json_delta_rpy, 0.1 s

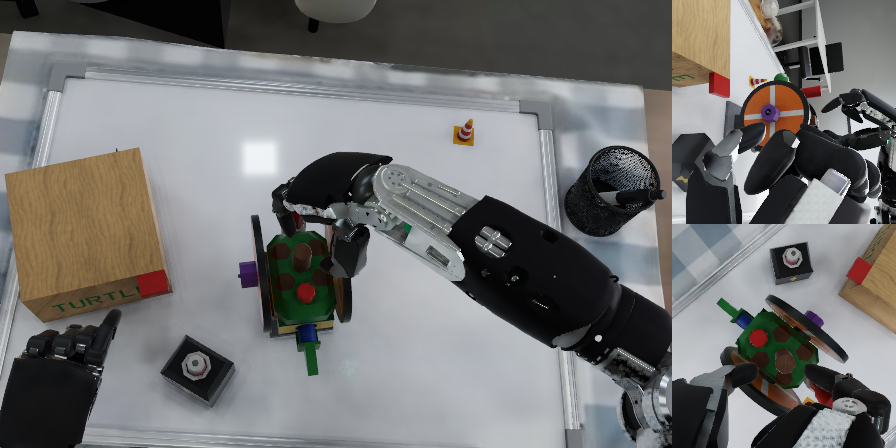R 398 71 195, -17 20 -97, 57 82 7, 37, tips 15 14 148, -2 73 142, -6 41 89, -15 37 86, -37 37 81. L 301 241 180, 79 -55 -26, 9 -31 95, 29, tips 42 20 135, 56 72 124, 45 47 85, 53 47 79, 68 35 63. Camera 133 65 881, 39 -3 -92, 12 -99 8

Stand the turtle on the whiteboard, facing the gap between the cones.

{"right": {"position": {"x": 0.8, "y": 0.2, "z": -4.9}, "grip": 0.35}, "left": {"grip": 0.37}}
